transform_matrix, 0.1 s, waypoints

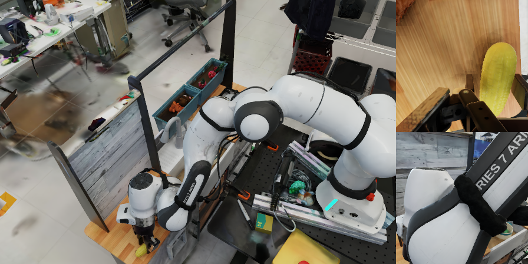R 497 463 132, -7 22 -97, -98 17 11, 46. Camera 88 700 1267, 38 -54 -75, -82 -57 0
matrix: -0.186 -0.980 -0.067 0.497 -0.961 0.167 0.218 0.463 -0.203 0.105 -0.974 0.132; gripper: 0.046

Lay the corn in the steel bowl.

matrix: -0.180 -0.981 -0.073 0.495 -0.964 0.162 0.210 0.462 -0.194 0.109 -0.975 0.133
